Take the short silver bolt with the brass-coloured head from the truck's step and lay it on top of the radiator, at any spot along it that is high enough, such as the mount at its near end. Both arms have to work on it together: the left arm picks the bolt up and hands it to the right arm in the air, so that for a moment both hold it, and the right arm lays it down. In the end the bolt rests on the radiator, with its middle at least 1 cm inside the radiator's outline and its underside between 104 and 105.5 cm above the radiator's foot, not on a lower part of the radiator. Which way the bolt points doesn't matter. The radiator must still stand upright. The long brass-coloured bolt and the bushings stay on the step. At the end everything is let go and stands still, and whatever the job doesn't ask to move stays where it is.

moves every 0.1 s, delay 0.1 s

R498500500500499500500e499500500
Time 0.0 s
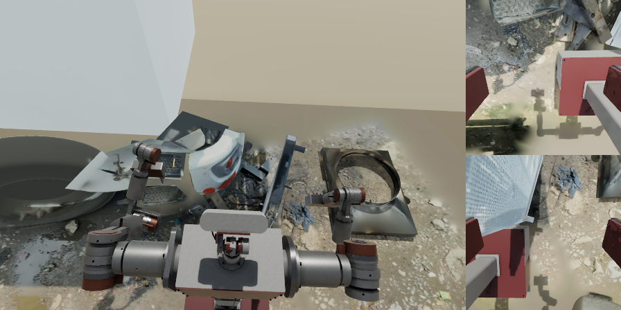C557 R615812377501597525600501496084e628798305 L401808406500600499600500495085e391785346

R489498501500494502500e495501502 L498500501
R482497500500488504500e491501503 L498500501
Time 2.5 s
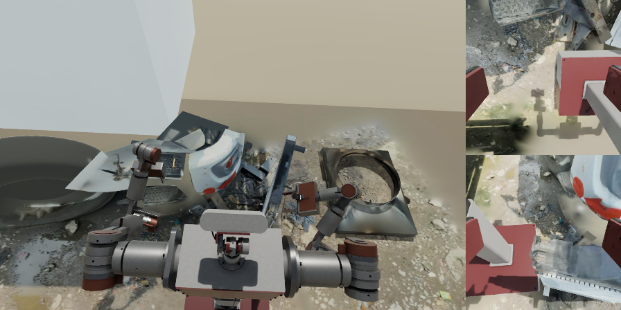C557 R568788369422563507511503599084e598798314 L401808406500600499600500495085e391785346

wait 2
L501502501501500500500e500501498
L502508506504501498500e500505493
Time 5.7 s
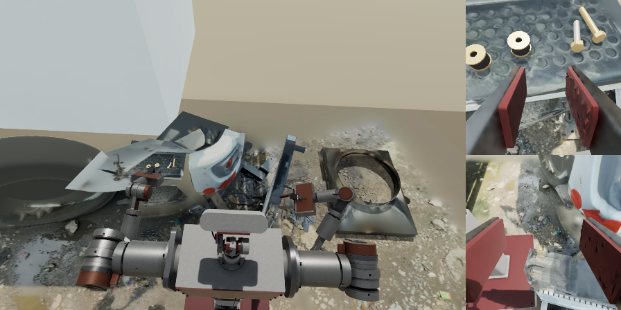C557 R563791371417555508511501599051e599800308 L395828431513570570598499483028e388802300

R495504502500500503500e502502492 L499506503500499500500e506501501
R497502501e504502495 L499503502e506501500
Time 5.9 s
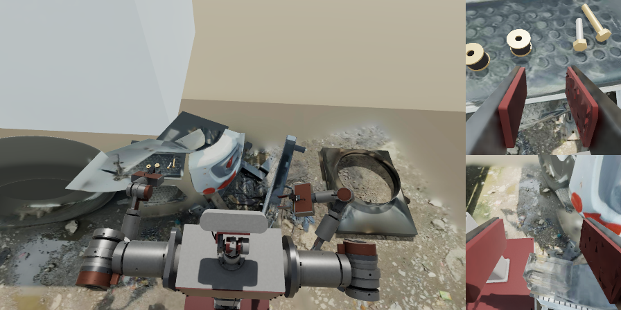C557 R562792371415552509511501599051e599800306 L395830432513570570599499483028e388802300

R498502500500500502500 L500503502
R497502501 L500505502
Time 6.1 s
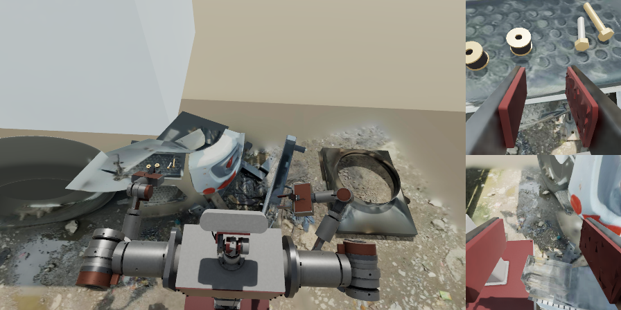C557 R562792372414551509511501599051e599800306 L395830432513570570599499483028e389802300

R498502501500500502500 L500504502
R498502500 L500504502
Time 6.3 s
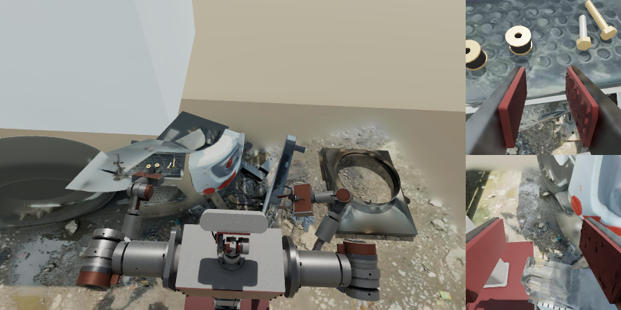C557 R561793372414550509511501599051e599801305 L395831432513570570599499483028e390802301

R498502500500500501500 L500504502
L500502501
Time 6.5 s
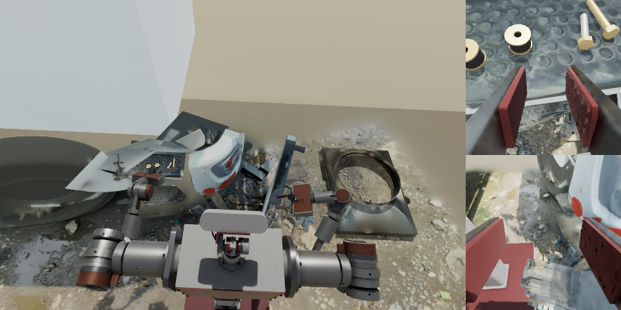C557 R560793372413549509510501599051e598801304 L395832433513570570599499483028e390802301

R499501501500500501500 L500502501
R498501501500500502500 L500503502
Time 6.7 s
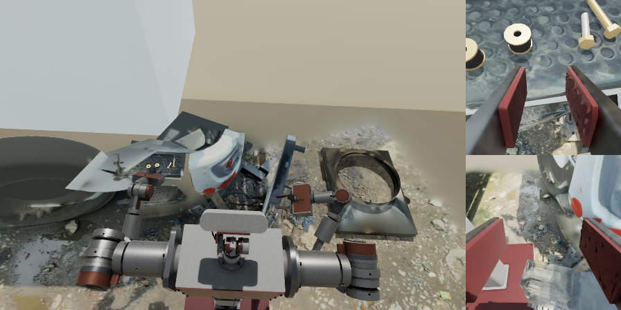C557 R560793372413548508510501599051e598801304 L395833433513570570599499483028e390802301

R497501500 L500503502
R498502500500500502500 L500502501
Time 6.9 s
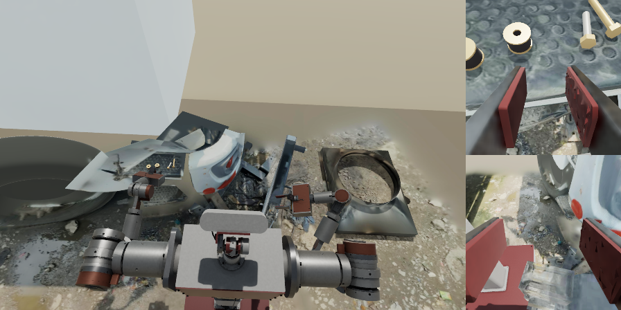C557 R560793372412547508510501599051e598801304 L395833433513570570599499483028e390802301

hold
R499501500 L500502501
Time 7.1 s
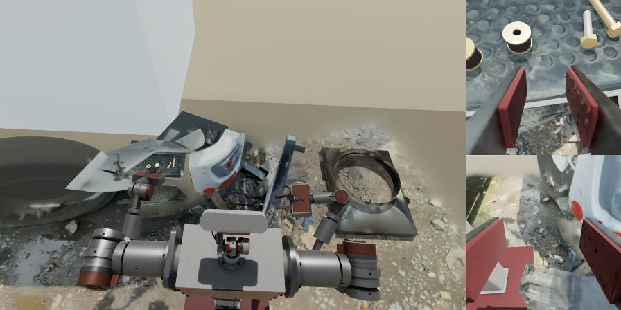C557 R559794372412546508510501599051e597801303 L395834434513570570599499483028e390802301

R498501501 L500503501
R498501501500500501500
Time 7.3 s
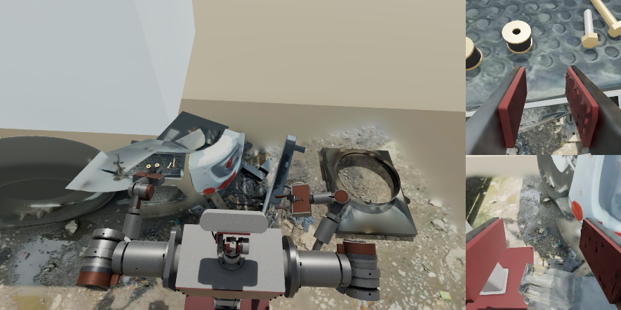C557 R559794372411546509510501599051e597801303 L395834434513570570599499483028e390802301

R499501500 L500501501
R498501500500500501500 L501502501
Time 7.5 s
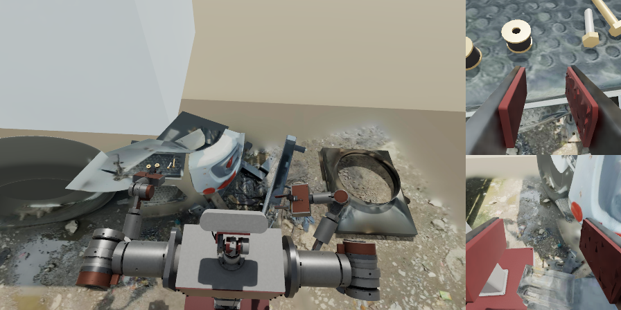C557 R559794372411545509510501599051e597801303 L395835434512570570599499483028e390802301

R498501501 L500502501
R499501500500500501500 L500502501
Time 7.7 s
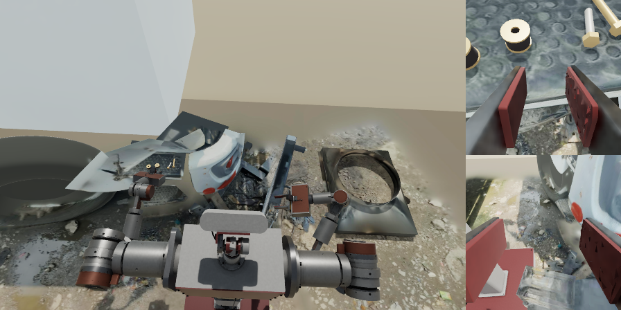C557 R558794372411545509510502599051e597801302 L395835434513570570599499483028e390802301

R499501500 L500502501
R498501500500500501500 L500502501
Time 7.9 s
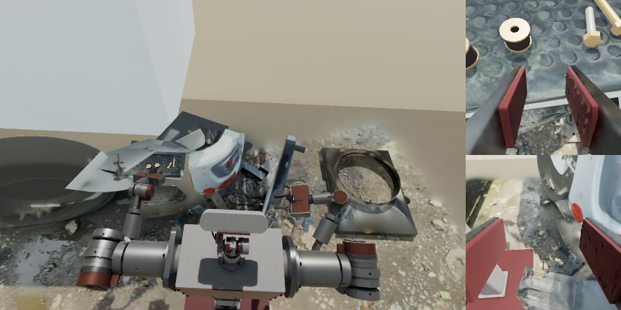C557 R558795372411544509510502599051e596801302 L395835434513570570599499483028e390802301

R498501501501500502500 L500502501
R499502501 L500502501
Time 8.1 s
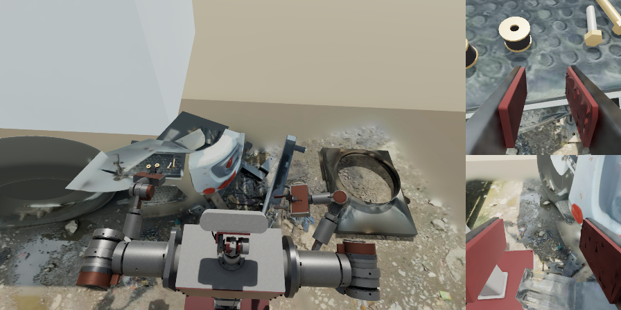C557 R558795373410543509510501599051e596801302 L395836435513570570599499483028e390802301

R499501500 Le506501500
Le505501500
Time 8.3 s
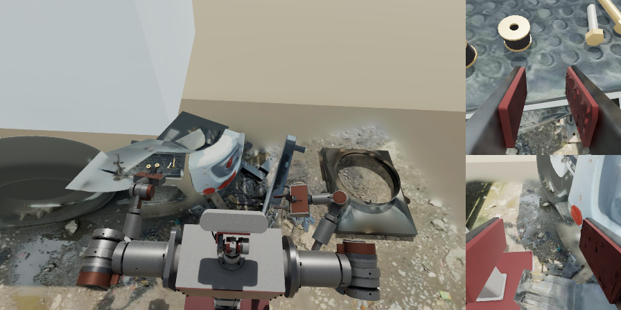C557 R557795373410542509510501599051e596801301 L395836435512570571599499483028e390802301

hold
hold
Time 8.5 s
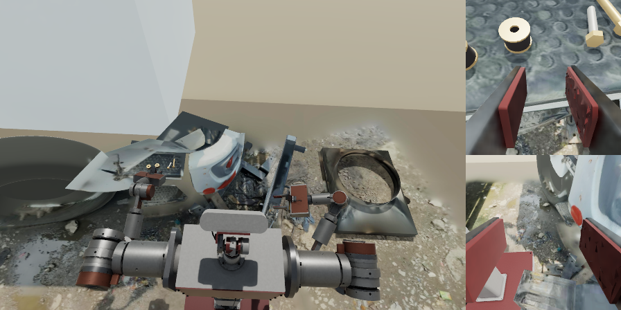C557 R557795373410542509510501599051e596801301 L395836435512570571599499483028e391803302

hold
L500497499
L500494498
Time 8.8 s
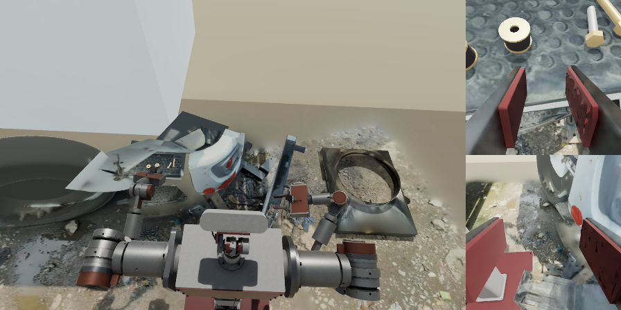C557 R557795373410542509510501599051e596801301 L395836435512570571599499483028e391803302

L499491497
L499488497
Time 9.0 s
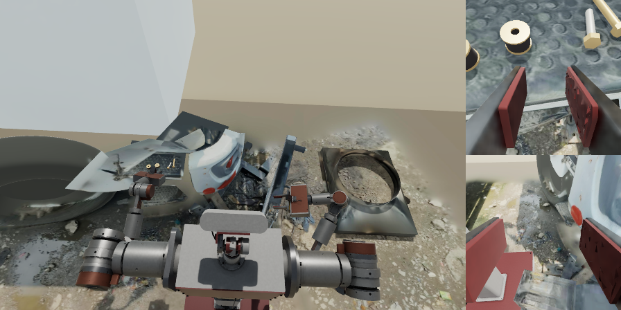C557 R557795373410542509510501599051e596801301 L395834435513570571599499483028e391803302

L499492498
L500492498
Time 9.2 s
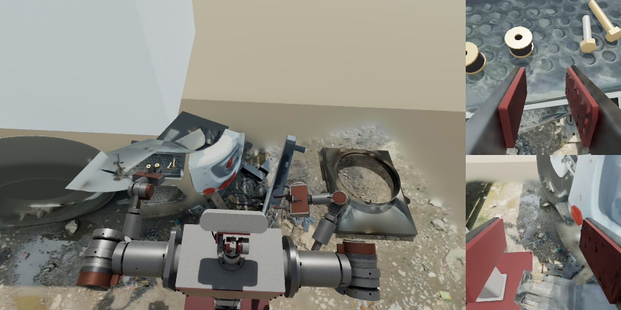C557 R557795373410542509510501599051e596801301 L395832434512570571599499483028e391803302

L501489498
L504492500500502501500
